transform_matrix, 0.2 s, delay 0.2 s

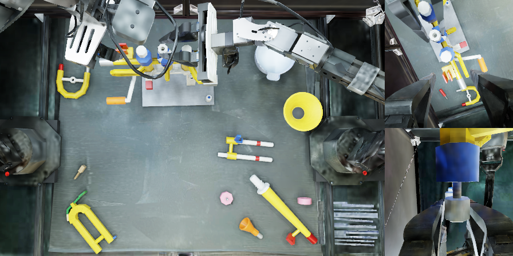R 214 44 286, 2 91 -41, -100 1 -3, 20. L 204 114 352, -4 -30 -95, -95 32 -6, 48. Camera 1 -5 857, 8 -2 -100, 0 -100 2
right matrix: 0.021 -0.999 0.024 0.214 -0.409 0.014 0.912 0.044 -0.912 -0.029 -0.409 0.286; gripper: 0.020
left matrix: -0.319 -0.947 -0.039 0.204 -0.899 0.315 -0.303 0.114 0.299 -0.062 -0.952 0.352; gripper: 0.048

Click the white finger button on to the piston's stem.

right matrix: 0.021 -0.999 0.024 0.214 -0.409 0.014 0.912 0.043 -0.912 -0.029 -0.409 0.283; gripper: 0.000
left matrix: -0.321 -0.946 -0.038 0.204 -0.899 0.317 -0.302 0.114 0.298 -0.062 -0.953 0.352; gripper: 0.049
